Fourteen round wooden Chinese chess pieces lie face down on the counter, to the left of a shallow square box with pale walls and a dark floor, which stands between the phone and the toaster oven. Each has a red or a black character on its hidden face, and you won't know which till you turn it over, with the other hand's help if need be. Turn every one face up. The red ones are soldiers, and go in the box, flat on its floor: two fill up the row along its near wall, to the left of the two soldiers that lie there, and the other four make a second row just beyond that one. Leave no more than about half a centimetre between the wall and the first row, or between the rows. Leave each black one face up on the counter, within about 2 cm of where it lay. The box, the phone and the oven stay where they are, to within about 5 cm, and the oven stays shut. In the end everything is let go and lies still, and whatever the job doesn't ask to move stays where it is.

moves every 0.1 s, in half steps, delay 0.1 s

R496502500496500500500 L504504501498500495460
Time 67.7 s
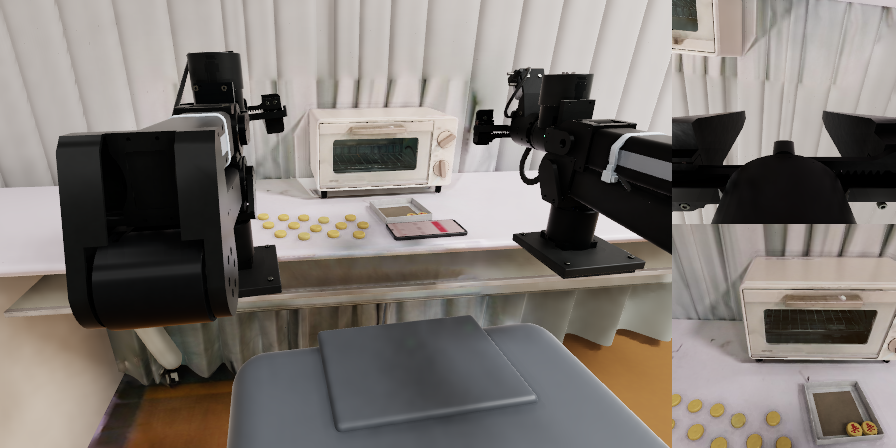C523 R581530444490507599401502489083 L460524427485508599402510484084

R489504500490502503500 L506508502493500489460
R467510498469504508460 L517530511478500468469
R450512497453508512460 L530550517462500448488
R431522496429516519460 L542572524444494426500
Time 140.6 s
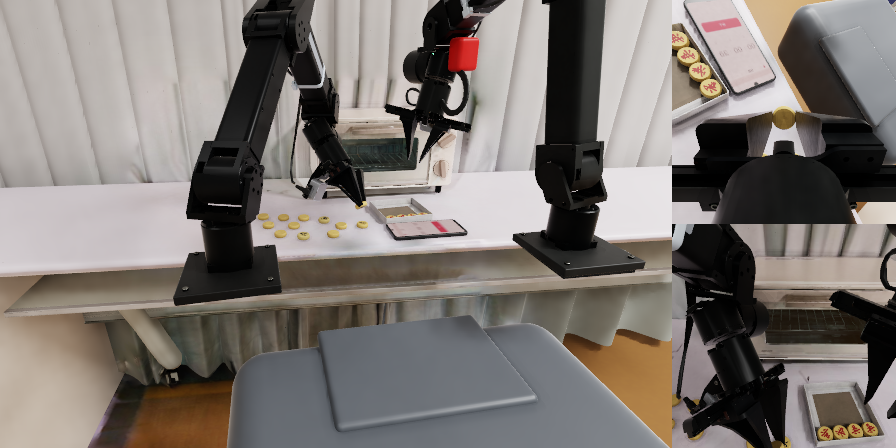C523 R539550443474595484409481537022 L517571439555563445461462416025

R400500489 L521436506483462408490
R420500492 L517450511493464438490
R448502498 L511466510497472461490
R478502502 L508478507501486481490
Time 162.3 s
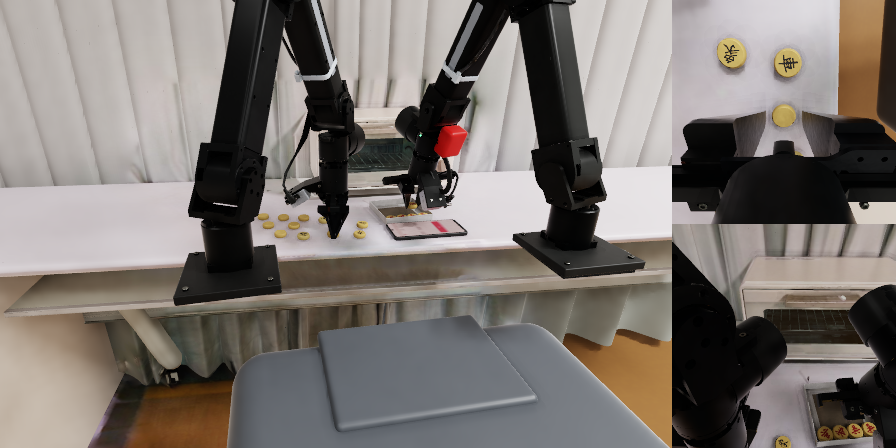C523 R546585466493593537597497526024 L500587437501600498499498400039

R497506501501500503514 L500504500500500500482
R497502501499500502508 L499502497500500500482
R500502500 L499502497498500499489
hold
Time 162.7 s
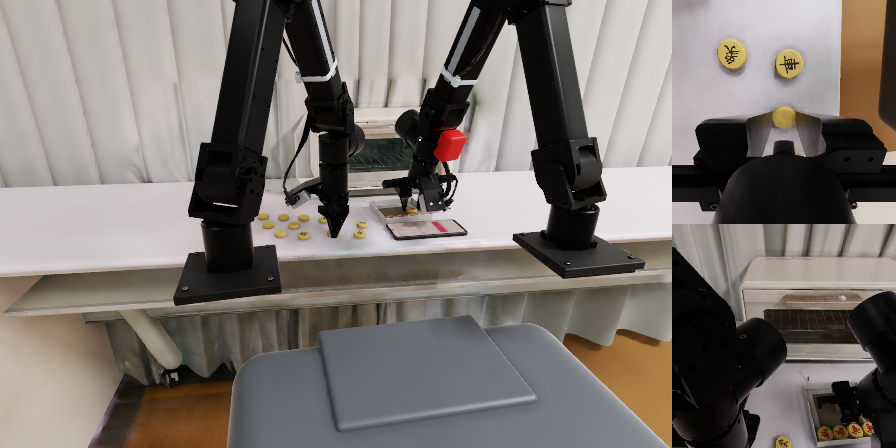C523 R545586467493592538597497526033 L501587437502600498499498400025

hold
L501502496
L501502496498500499506
R498500506
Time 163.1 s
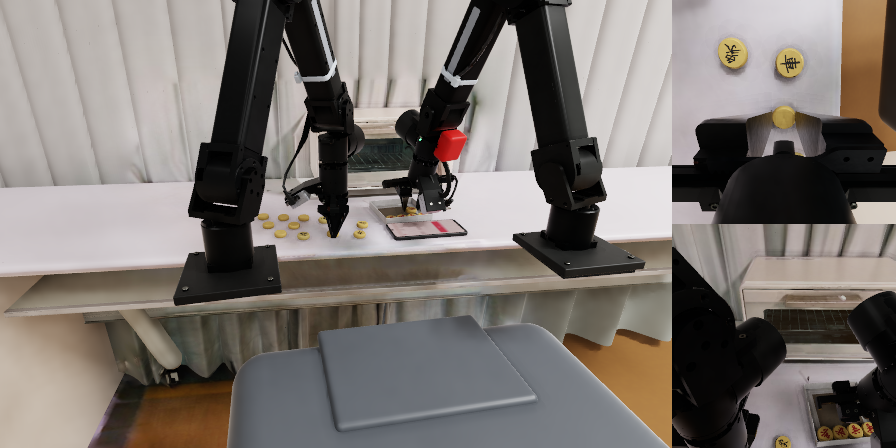C523 R545586467492592537597498526032 L500587437502600498499498400025

R498500512
R493498525 L501488498500500500490
R492498533 L501476498
R494500523 L504454500489506496490
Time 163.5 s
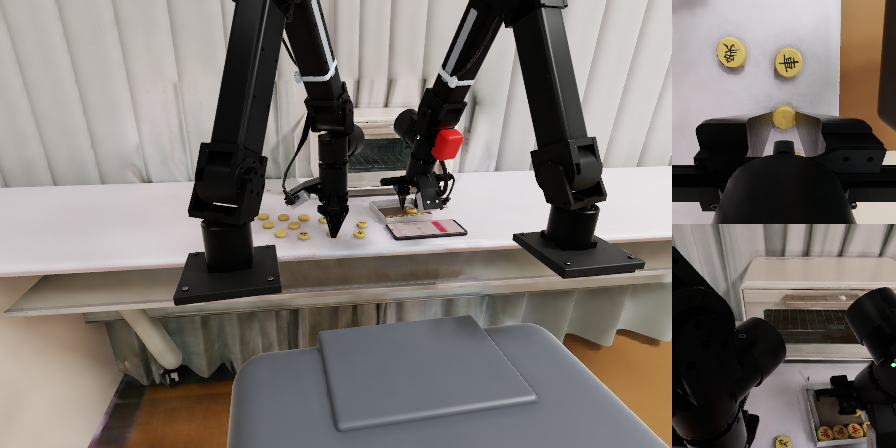C523 R544586470492592538597498525032 L500587437501600497499497400024

R499502508 L511440504483512489490
R501502498500500500483 L522440504459524468490
R500500500500500500483 L530448500439534452490
R501500496500500500491 L538452495431534428490
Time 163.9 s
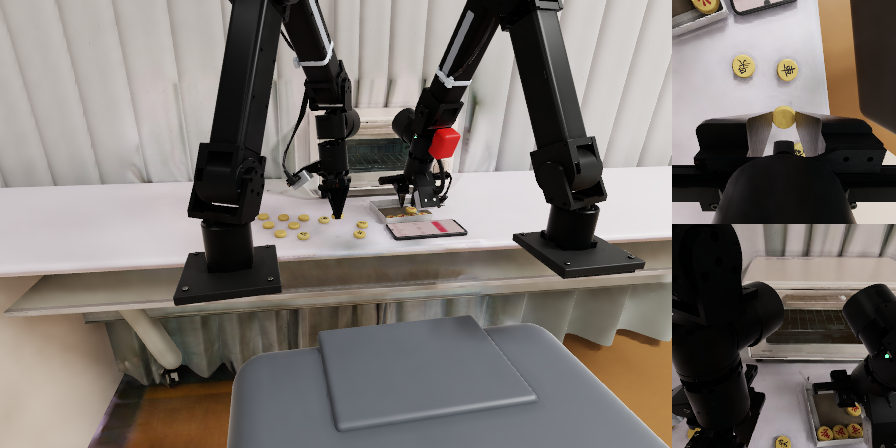C523 R544586472492592538597498525021 L504577439513597480489481402024

R503500491 L543448486431530410490
R506500489 L549442488444512396490
R508496490 L550438491457494392490
R511496487 L549438499473474400490
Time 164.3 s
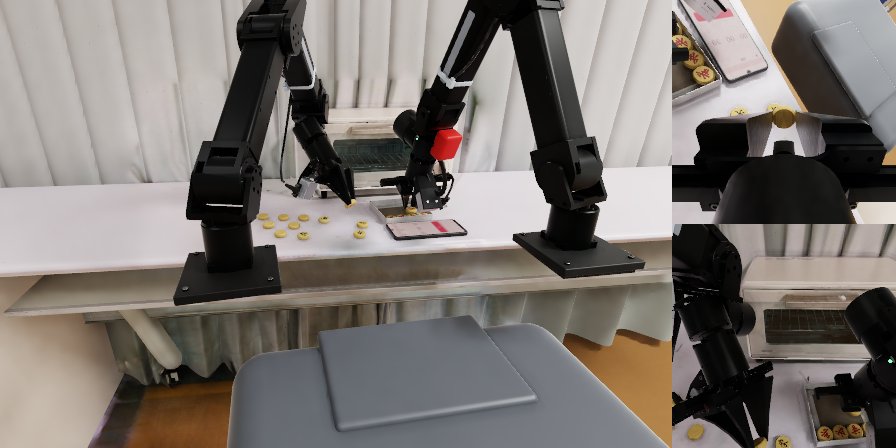C523 R545587470492593537597498525016 L512571439555562444459461418024

R516496485 L547442507484460411490
R513496488 L534454511493464438490
R509496493 L524468511499472461490
R503496497 L514480507501484481490
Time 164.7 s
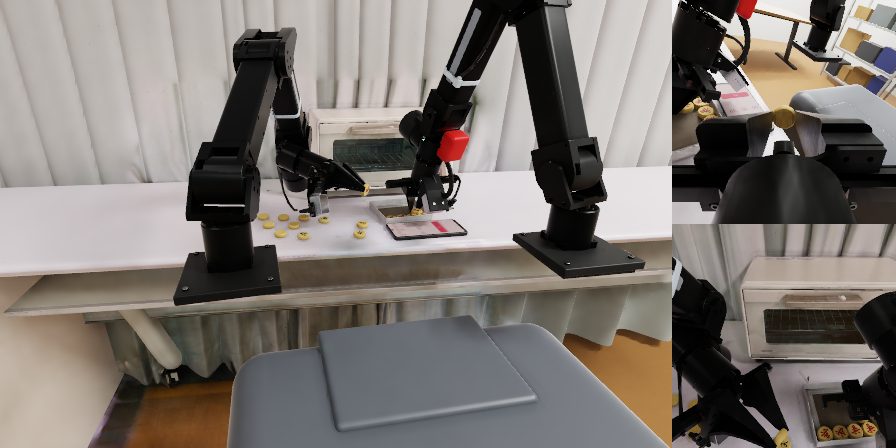C523 R548587467492593537597498525016 L519563439586521454460472413024

R502496501 L507488505501492492490
R499494502 L502490505
R499492502 L502492505
R499472504 L502492505
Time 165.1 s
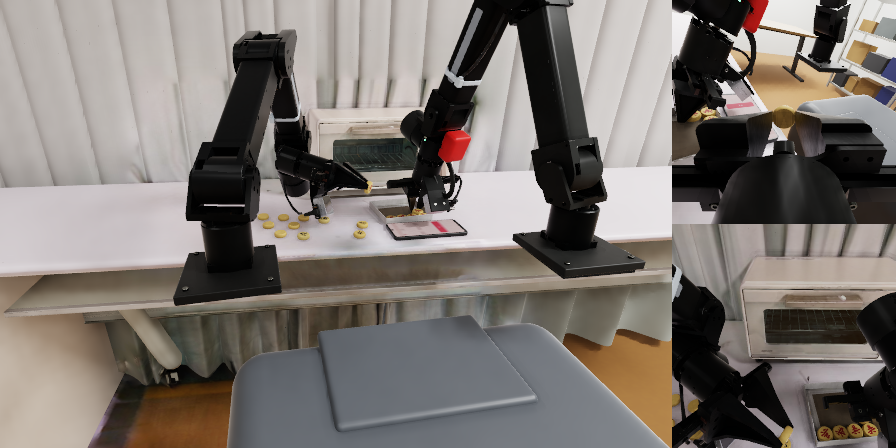C523 R548587467492593537597498525016 L520562440589517457462475411024

R499456504 L502492505
R494446500499504504500 L501494503
R488448491493506506500 L501496503
R466444464478518513507 L500496500
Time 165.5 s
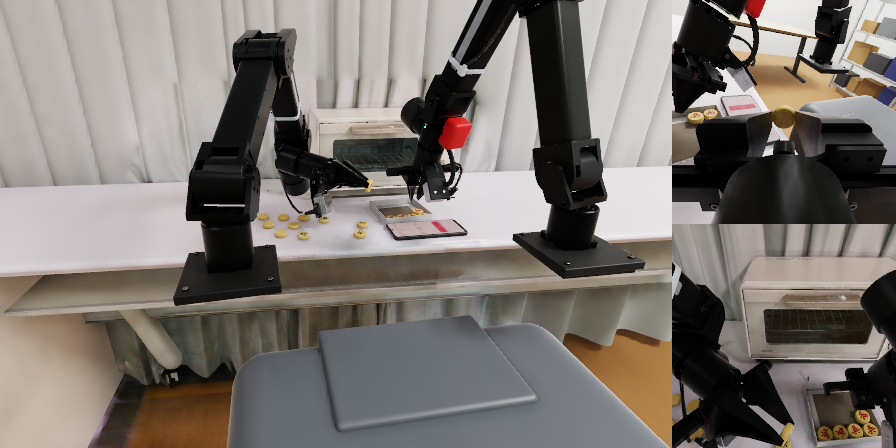C523 R547579468491592537597499524016 L520561440589516458462476411024

R445440441466526522507
R428430418452540527500
R421424407443548528500
R422422401437554520500
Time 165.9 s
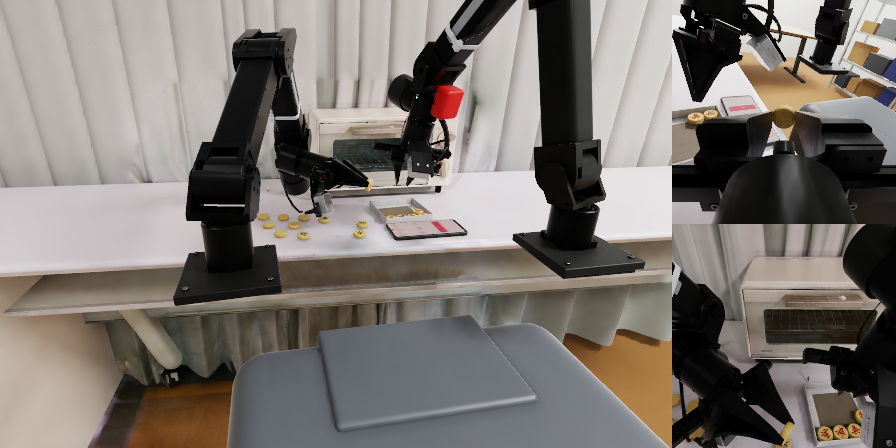C523 R536566458483597519599516506022 L520561440589516458463475411024

R423422401435554514500
R442438419445546505500
R460458436455536500500
R480478461473522499500
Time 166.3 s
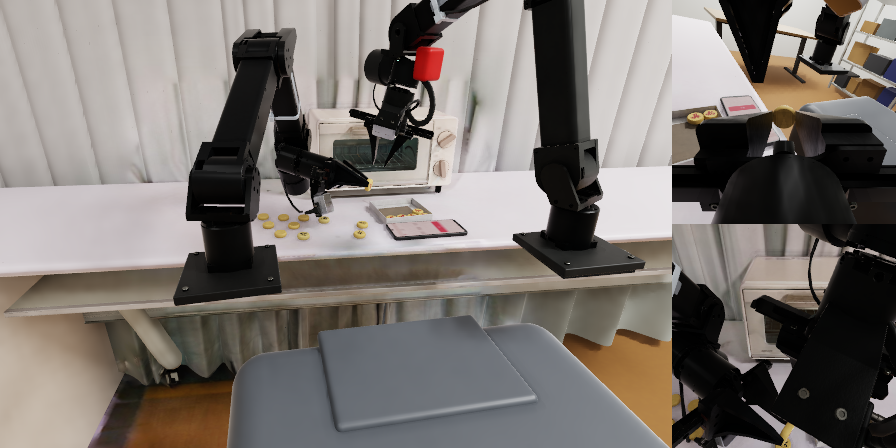C523 R522552444477597492594520471022 L520561440589516458463475411024

R489490477485512499500
R497496490494506500500
R496496494
R495496496
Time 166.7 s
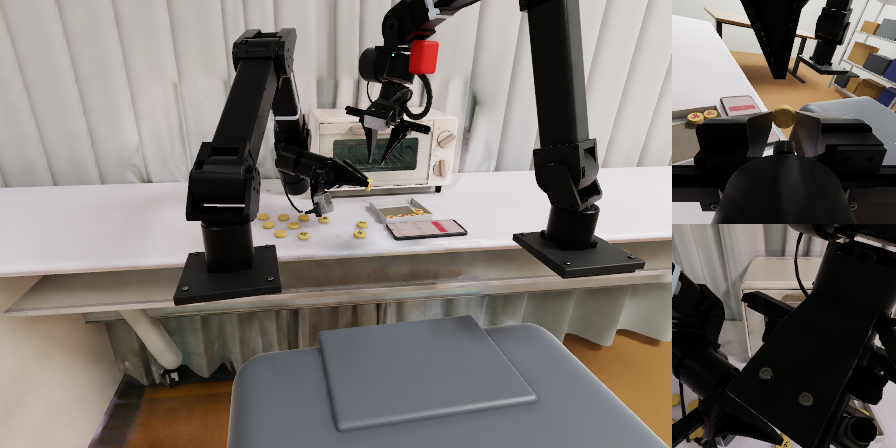C523 R520551441477596486591516463022 L520561440589516458463475411024

R495496496
R495496496
R497498497
hold
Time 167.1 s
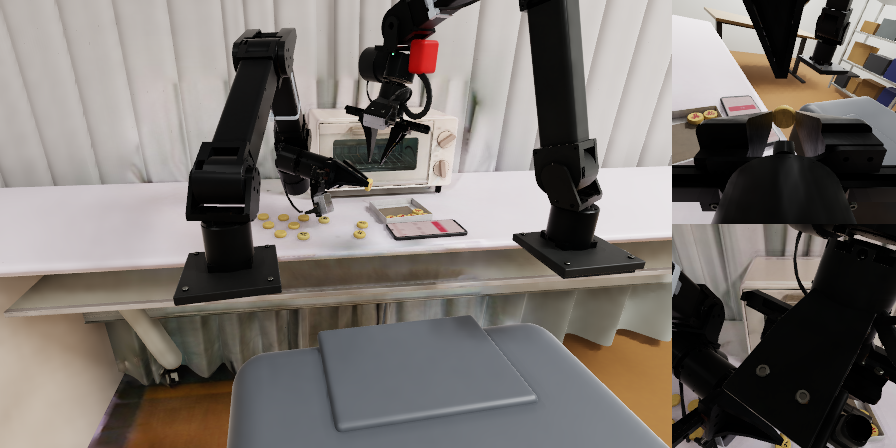C523 R520550441477596485591516462022 L520561440589516458463475411024

hold
hold
R500498500501504503500 L499500502497498501490
R502498501500510504500 L499498502492498504490
R507494505499534519500 L495494507479492511490
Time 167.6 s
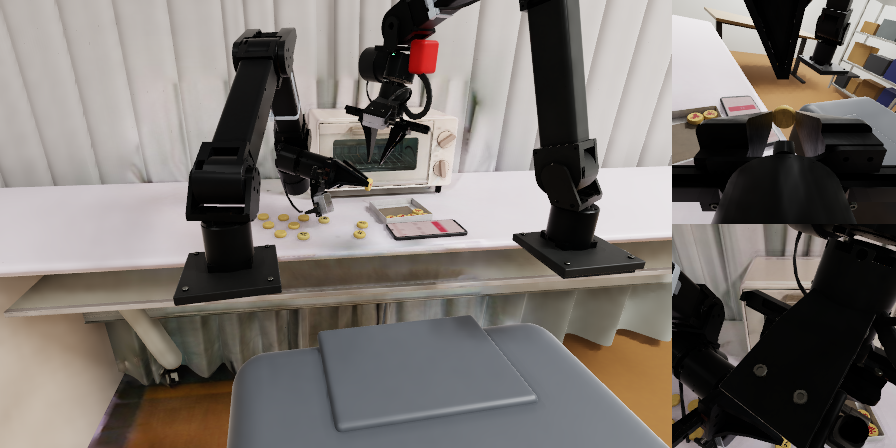C523 R519550440476596485591517461022 L520560440589516458463474411024

R509490510498556533500 L492488510464486517490
R505484517492574550517 L488484515449478524490
R499484519486584561517 L486482516436474528490
R491484520479582569509 L485480518430472528490
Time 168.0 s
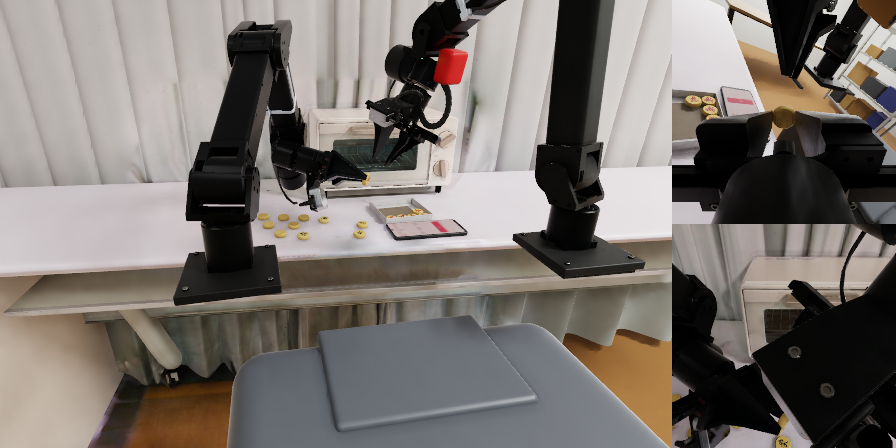C523 R522549440453588494565531431034 L518558442591516463475450417024

R483482524475576574500 L484480520426472526490
R480482527468564576500 L484480520425470525490
R478480526466554575500 L485478518423470523490
R472482524464538574500 L485478518424470521490
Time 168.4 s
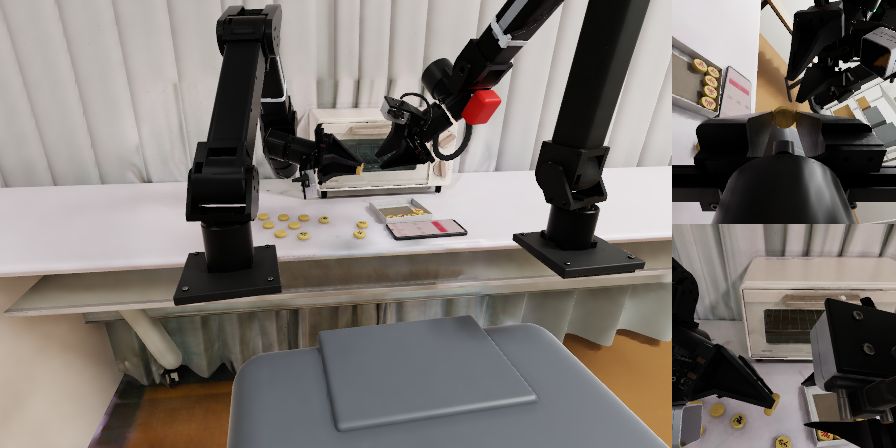C523 R521549443421561509512530405039 L515554444595517472499417445024

R470486523465528572500 L485480518423470518490
R470484523469518561500 L487484517432474516490
R472478519477510551500 L488486515442478513490
R468476516488506532500 L494492511460486509490
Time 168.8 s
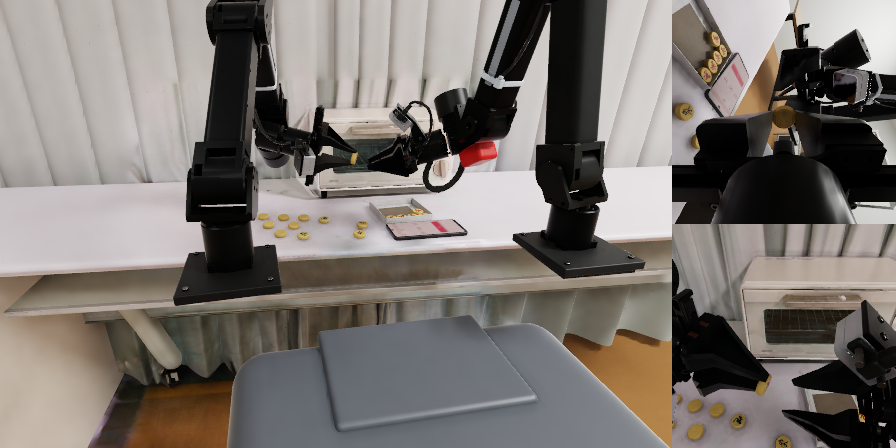C523 R517551446405529513488504401039 L511550446597518481515402486024

R468478512495504519500 L498496506477492504490
R465478513501502509500 L499500504489496502490
R467484514503504503500
R479488511504506501500 L499500502498498499507
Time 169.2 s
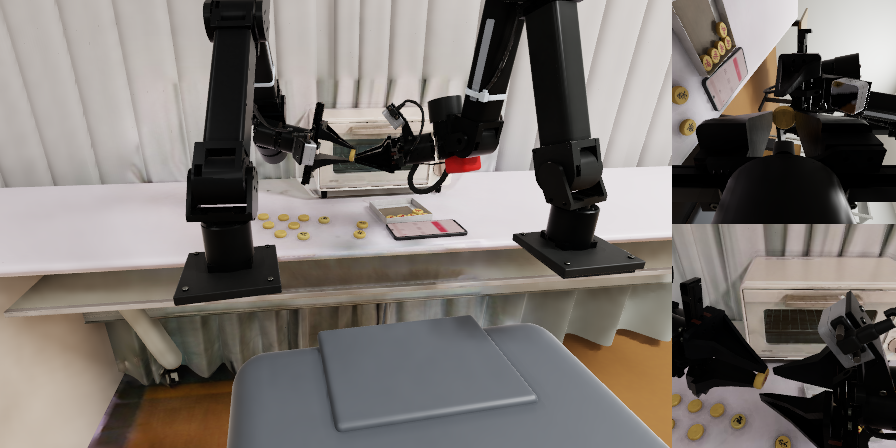C523 R510548447403519511488496401039 L511549446597518483518402500024

R490494509504506501500
R497496509504506501500
R499496508504504501500
R502494507506504502482
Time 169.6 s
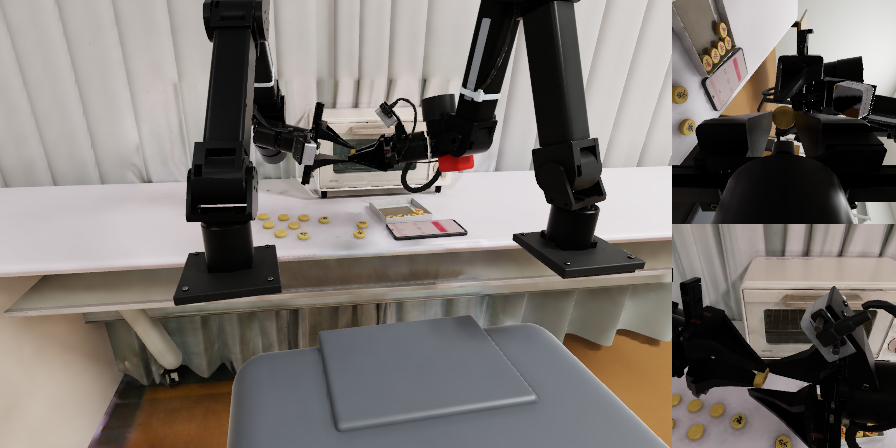C523 R508548448403519512487496401039 L511549447597518484518402501025

R502494507506504500482
R502494507506504500490
R502494507504504500500
R502494507504504501500
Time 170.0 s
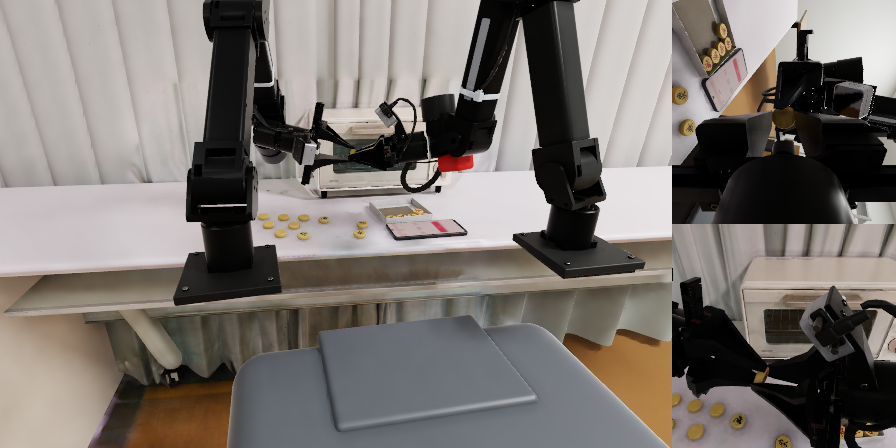C523 R507548448403519512487496401024 L511549447597518484518402501025

R502496505
R502496505504502501506 L501502498499500502515
R500498504 L499504497499502502515
R504500500 L494502500501502503510
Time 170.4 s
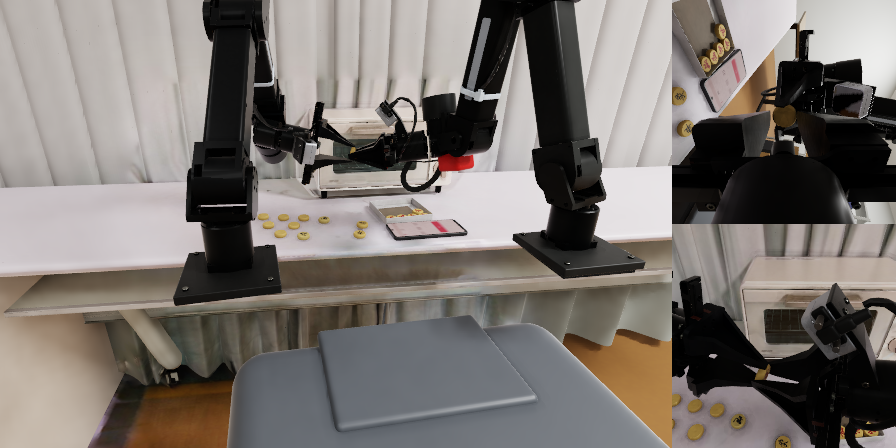C523 R508547449403519514485498401024 L511549447597517485518402501033

R508502496 L489500500
R518508496506500496490 L476504502505506504500
R523512496511500493490 L466506505510512508500
R525524501529502479490 L463524503527528519500
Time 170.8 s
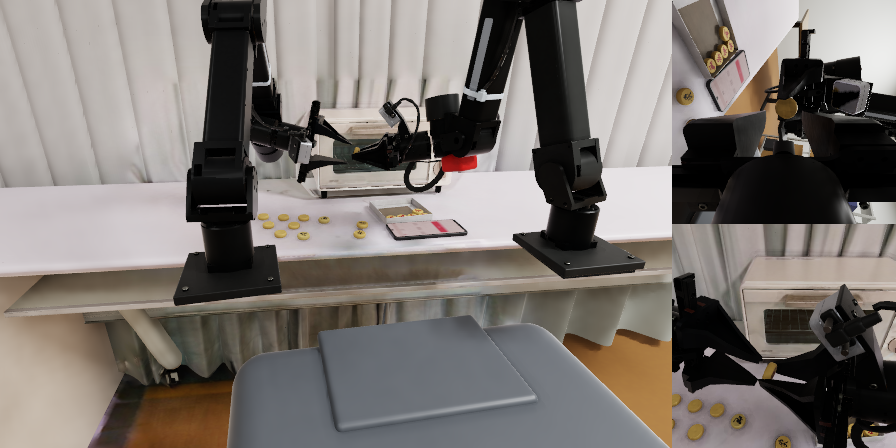C523 R510548449403519516484501401024 L507549448597520483520402498039

R524532509544504467490 L464538504545544529500
R528544517559500449490 L464554504558558539500
R531552520568498438490 L462562505567566544500
R529556519569488428490 L459568508568570546500
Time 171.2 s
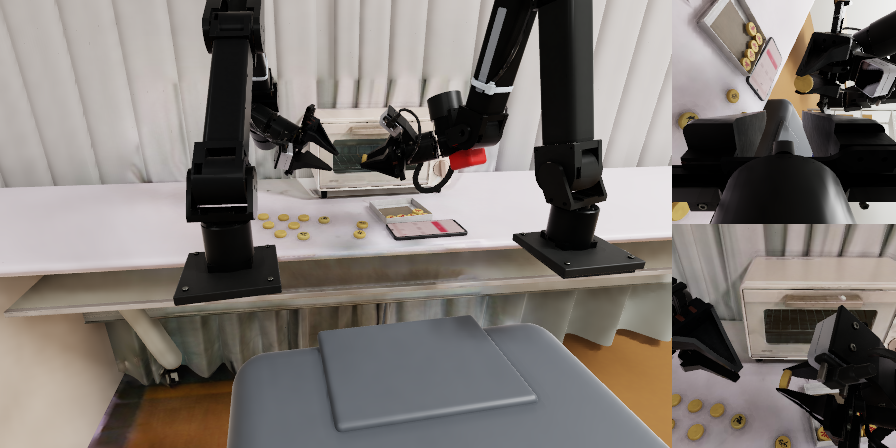C523 R515553452410535527486534407024 L500556451583545468533413462039

R529556519570480421490 L455572513569570549500
R531554520565468415490 L453570517571568552500
R532556518560460411490 L454566521570566553500
R531554516553450409490 L454566528567562555500
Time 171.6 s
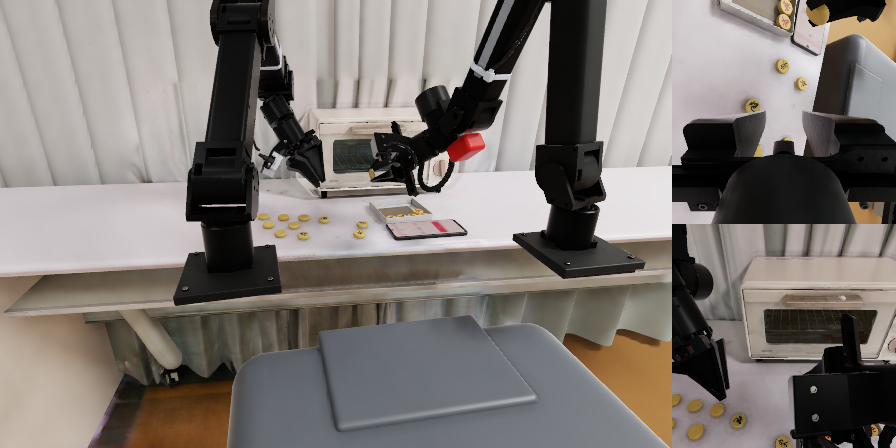C523 R520562456430561538524569432024 L492567453548581466528449419039

R531554514547444407490 L452566531565560556500
R531556514540434402490 L458562533557550549500
R534558512535428400490 L466558534549540541500
R533554510525422405490 L478544530533524527500
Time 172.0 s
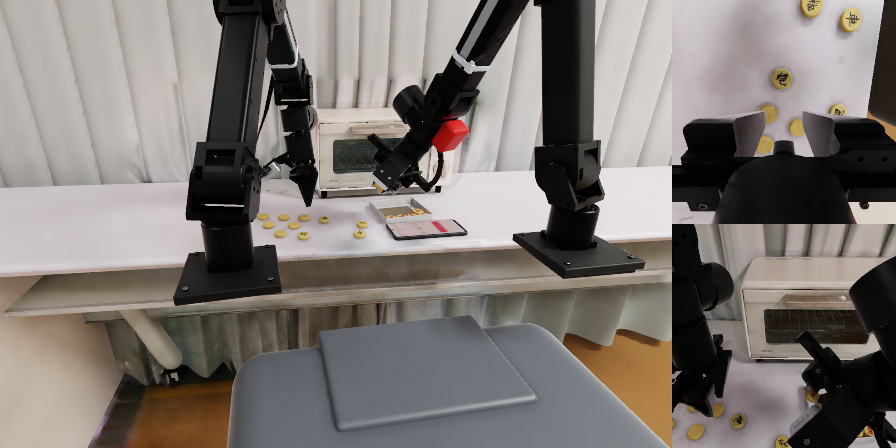C523 R525571461459582541580553473024 L485579455511598486507485401039

R533552508518422406490 L486528527520512514500
R526540503507438428490 L494512523512506507500
R520532497500452447490 L496506516507504505500
R514520492496474471490 L496504511505504504500
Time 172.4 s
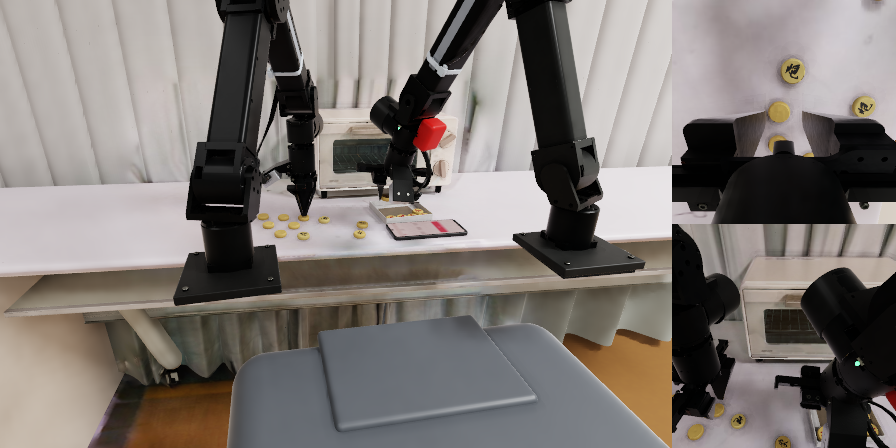C523 R530579464487591540598507517024 L484583457503600495501495400039

R508512490495488485490 L496502511505502504500
R504508489496496494490 L496502511505502504500
R502508490495498496490 L497502509506502502500
R502508488494498498490 L497500508
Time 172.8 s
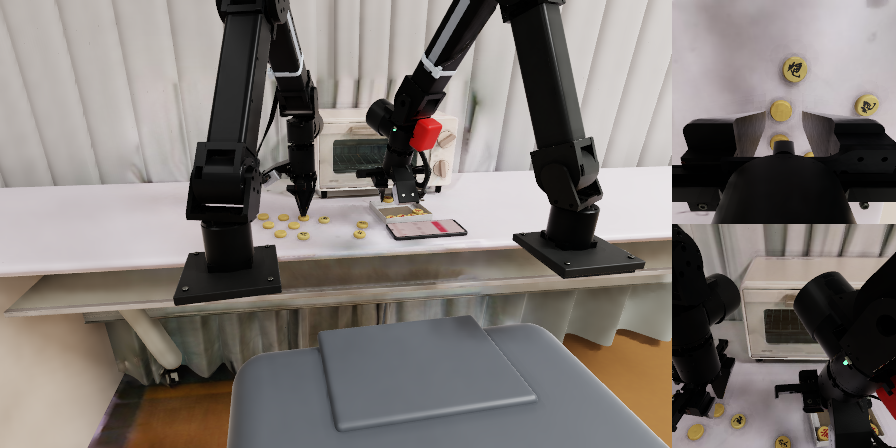C523 R530580464491591540597498524024 L483583458502600496501496400039

R504508489494498498490 L499500504
R503506492
R502506494
R501504496
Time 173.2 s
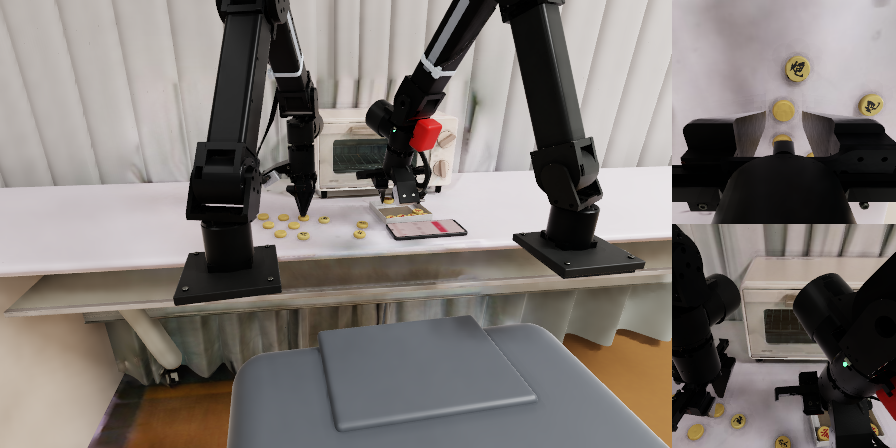C523 R531580464492592539597498525024 L483583459502600498500498400039

R501502496
hold
hold
hold
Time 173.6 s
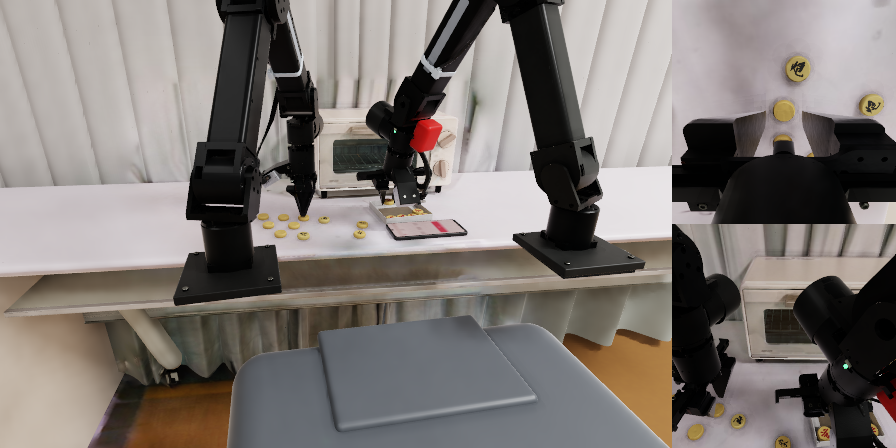C523 R531581463492592538597498525024 L483583459502600498500498400039

hold
R500504500 L500508500
R500508500 L500516500
R500520500 L500522500
R499530502 L500526500
R499526502500500500507 L500518500
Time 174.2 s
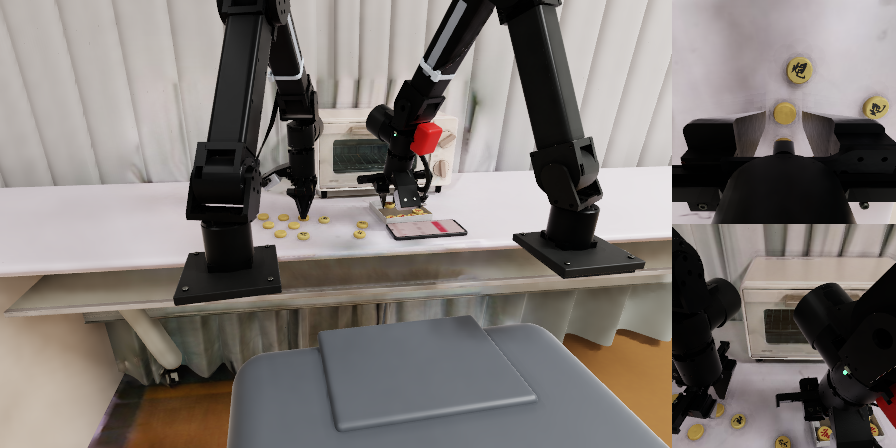C523 R531583463493593537597498525024 L483586459502600498500498400039

R499516504 L500510500
R497506503502500501514 L501506498497500501482
R497502503502500501508 L499504497497500501482
L499504497497500501489
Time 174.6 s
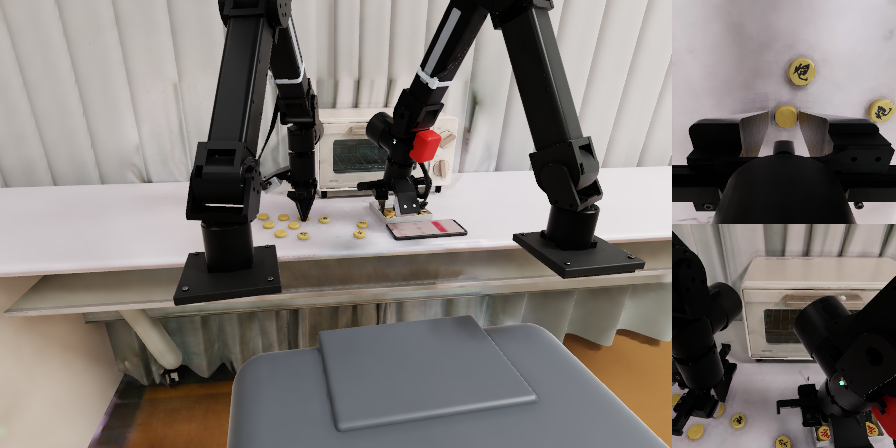C523 R531586463493593537597498525031 L483587459502600498500498400029

L500504496
L500504496
L499502497
L499502497500500500506
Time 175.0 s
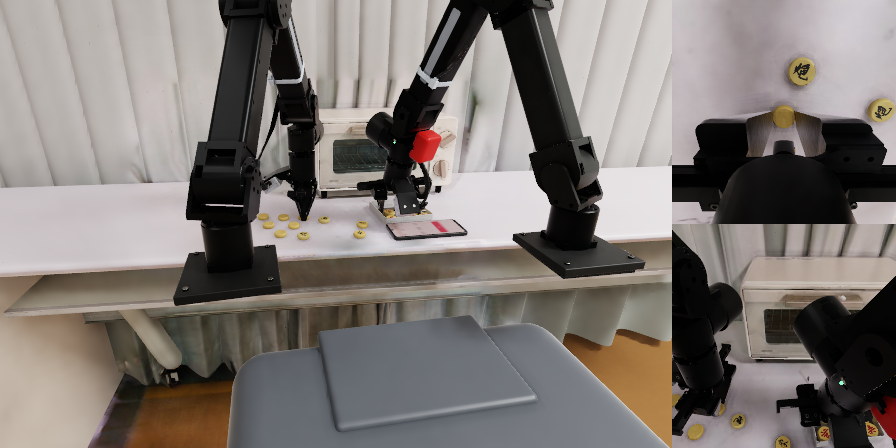C523 R531586463493593537597498525032 L483587459501600498500498400025

R497500508
R497498514
R494496528 L501488498500500500490
R493498536 L501476498
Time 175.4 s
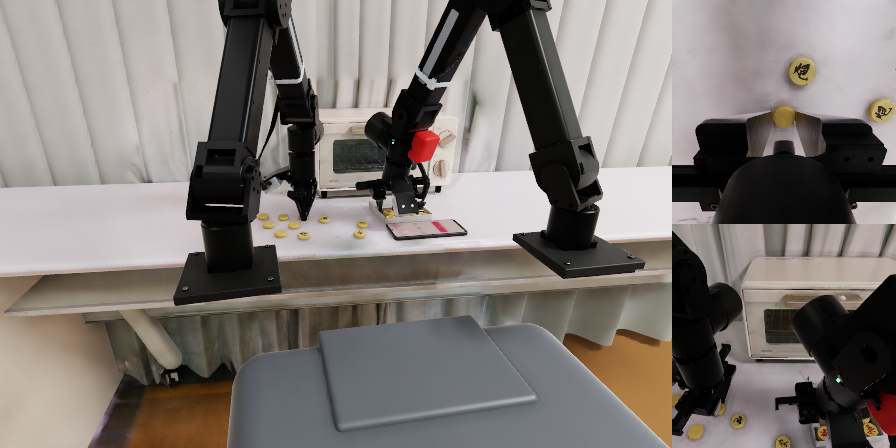C523 R530586465492592538597498525032 L483587459501600498500498400025

R495500524 L499460497
R500502506 L500446504
R502502501498500499483 L502458507
R502500501498500499483 L500476504
